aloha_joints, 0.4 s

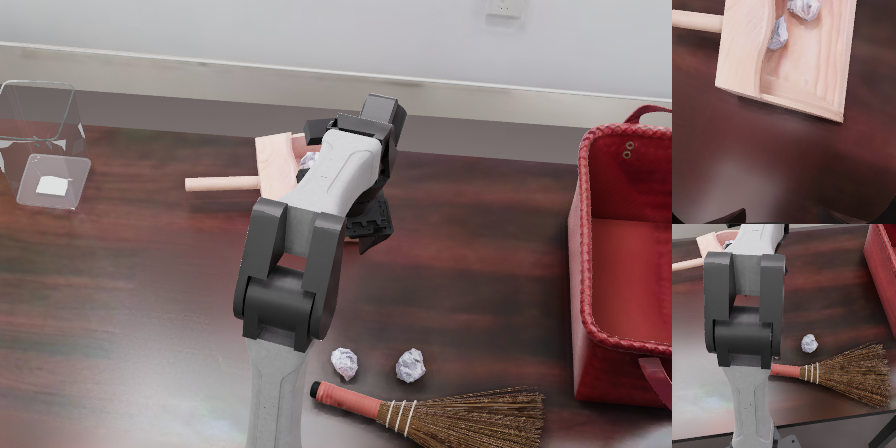R joints -29 109 92 -56 -19 -28, 359 -159 94, 39 15 -91, 6 -99 -14, 62. Camera -544 23 1196, 65 -13 -75, -19 -98 0
[-0.507, 1.909, 1.603, -0.975, -0.328, -0.494, 0.83]

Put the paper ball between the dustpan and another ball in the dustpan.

[-0.517, 1.664, 1.316, -1.127, -0.075, -0.476, 0.89]
